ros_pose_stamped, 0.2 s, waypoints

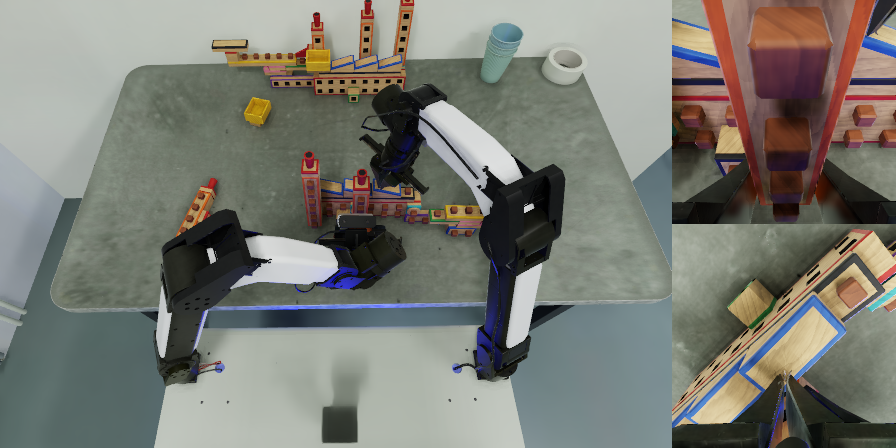R 351 -100 121, 1 19 -98, -72 -68 -13, 0. L 294 -51 56, 87 -3 -50, -3 -100 1, 32. Camera -125 -9 823, 48 1 -88, -1 -100 -1
right_pose: {position: {x: 0.3507, y: -0.1000, z: 0.1205}, orientation: {x: -0.915, y: 0.393, z: 0.034, w: 0.088}}
right_gripper: {position: 0.0000}
left_pose: {position: {x: 0.2943, y: -0.0515, z: 0.0563}, orientation: {x: 0.866, y: -0.010, z: 0.501, w: 0.010}}
left_gripper: {position: 0.0315}

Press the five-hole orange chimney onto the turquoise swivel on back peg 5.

right_pose: {position: {x: 0.3413, y: -0.1103, z: 0.0946}, orientation: {x: -0.917, y: 0.393, z: 0.047, w: 0.040}}
left_pose: {position: {x: 0.2965, y: -0.0495, z: 0.0543}, orientation: {x: 0.866, y: -0.010, z: 0.500, w: 0.006}}
left_gripper: {position: 0.0000}
